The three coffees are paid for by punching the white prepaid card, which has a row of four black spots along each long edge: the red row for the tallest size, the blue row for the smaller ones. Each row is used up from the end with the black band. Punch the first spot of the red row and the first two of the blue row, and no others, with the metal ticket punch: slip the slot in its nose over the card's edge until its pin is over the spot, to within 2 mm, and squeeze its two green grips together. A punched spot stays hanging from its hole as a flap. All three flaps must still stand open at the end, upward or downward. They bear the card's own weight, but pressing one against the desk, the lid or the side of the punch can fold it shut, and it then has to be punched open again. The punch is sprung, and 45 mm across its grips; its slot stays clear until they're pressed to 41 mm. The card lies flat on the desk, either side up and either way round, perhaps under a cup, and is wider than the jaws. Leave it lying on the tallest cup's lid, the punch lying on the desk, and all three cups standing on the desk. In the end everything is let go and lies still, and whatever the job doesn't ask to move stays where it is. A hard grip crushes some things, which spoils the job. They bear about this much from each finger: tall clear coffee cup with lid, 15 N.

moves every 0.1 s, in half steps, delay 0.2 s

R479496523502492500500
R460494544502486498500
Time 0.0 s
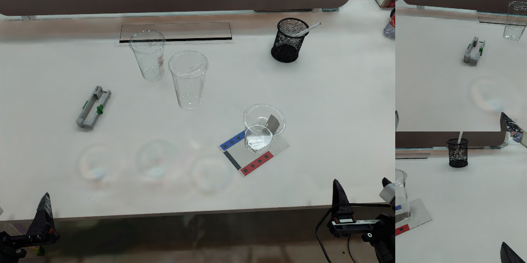C557 R575614300497520598600502503087 L422618294493524597600496508088

R451480553508482498500
R451474555514484501500
R447480557516484501500
R447482555516484501500
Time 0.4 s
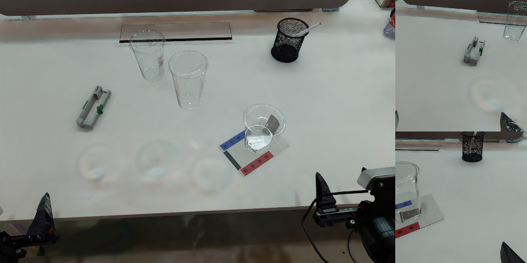C557 R568617307489525596599501512087 L422618294493524597600496508088

R445488549518484501500
R443496545516484503500
R446500539514484503500
R465490526514490503500
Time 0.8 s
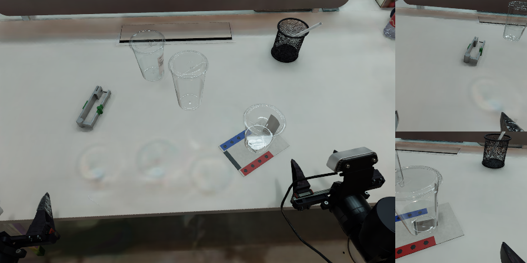C557 R556621317477523595597500524087 L422618294493524597600496508088

R471496516512492503500
R473506513508492500500
R473508511506492500500
R477504509506494500500
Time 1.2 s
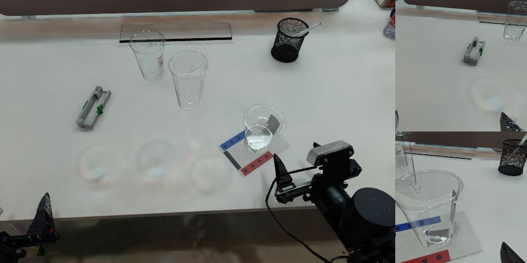C557 R550623321471519594596499529087 L422618294493524597600496508088

R480502507506494500500
R484502505506496500500
R486502503504496502500
R488502503504496502500
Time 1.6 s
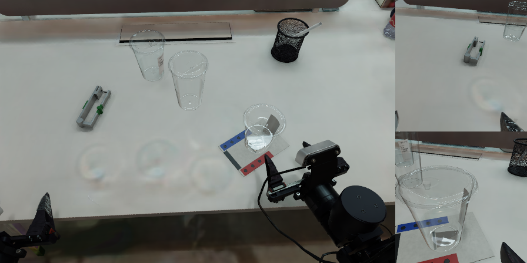C557 R547625322468518593595499533087 L422618294493524597600496508088

R486502505
R486502503504496500500
R492498502
R498496500
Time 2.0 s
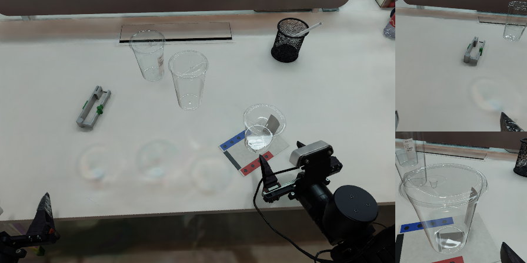C557 R544627323466517593594499535087 L422618294493524597600496508088

R498494500
R498496500
hold
R498496498
